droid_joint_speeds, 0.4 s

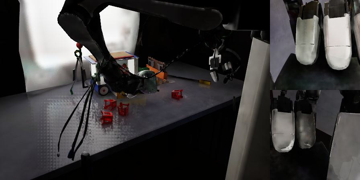R joints -37 -50 62 -9 -93 66, 247 -343 47, 16 21 -96, 51 82 27, 30, tips 41 98 68, 43 42 73, 27 74 5, 41 73 -7, 56 69 -19. L joints 52 -70 62 44 -39 109, 403 50 35, 40 -8 -91, -18 -98 1, 27, tips 34 -100 73, 36 -47 76, 19 -74 13, 33 -75 -3, 47 -74 -14. Camera -288 583 412, 73 -56 -38, -61 -79 0

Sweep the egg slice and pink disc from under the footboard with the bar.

[0.01, -0.12, -0.05, -0.59, 0.00, -0.27, 0.61, 0.000, 0.002, 0.000, 0.000, 0.000, 0.000, 0.000, 0.000, 0.000, 0.000, 0.000, 0.000, 0.000, 0.000, 0.000, 0.00, 0.00, 0.00, 0.00, 0.00, 0.00, 0.64, 0.000, 0.000, 0.000, 0.000, 0.000, 0.000, 0.000, 0.000, 0.000, 0.000, 0.000, 0.000, 0.000, 0.000, 0.000]
